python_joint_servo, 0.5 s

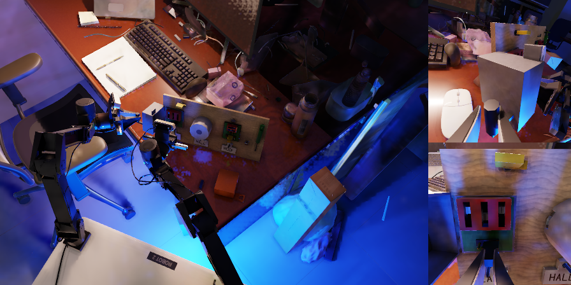R joints 56 144 109 20 50 11, 476 153 99, 98 8 -19, 9 -100 0, 12. L joints 19 108 58 27 69 7, 458 288 126, 62 -77 -18, -72 -64 27, 20. Camera -153 -269 1244, 47 19 -86, 37 -93 0
right.servo_j([0.971, 2.510, 1.905, 0.341, 0.868, 0.184])
right.gripper.move(0.012)
left.servo_j([0.334, 1.888, 1.006, 0.476, 1.197, 0.117])
left.gripper.move(0.020)

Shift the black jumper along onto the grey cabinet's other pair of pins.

right.servo_j([0.970, 2.519, 1.918, 0.338, 0.870, 0.182])
right.gripper.move(0.000)
left.gripper.move(0.019)
